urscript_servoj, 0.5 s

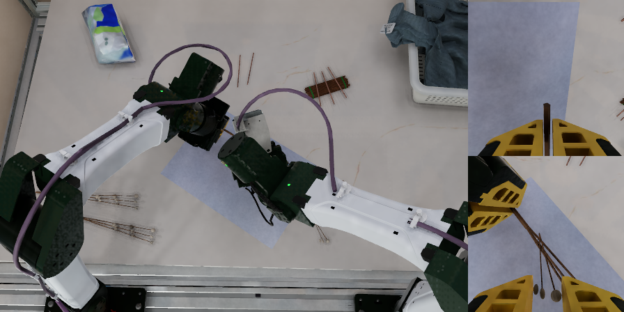R joints 56 97 61 -17 24 28, 296 2 102, 65 22 -73, 32 -95 0, 18. L joints -31 105 77 -38 6 -89, 356 67 85, 27 -30 -91, 78 -49 39, 3. Camera 0 -4 856, 35 5 -93, 3 -100 -4
servoj([0.9740, 1.6858, 1.0607, -0.2913, 0.4208, 0.4869]) # right
rq_move(205) # right
servoj([-0.5461, 1.8410, 1.3372, -0.6625, 0.1122, -1.5569]) # left
rq_move(247) # left

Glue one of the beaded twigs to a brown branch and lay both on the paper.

servoj([0.9722, 1.6852, 1.0567, -0.2941, 0.4124, 0.4855]) # right
rq_move(255) # right
servoj([-0.5538, 2.0490, 1.6616, -1.0238, 0.0861, -1.5399]) # left
rq_move(255) # left
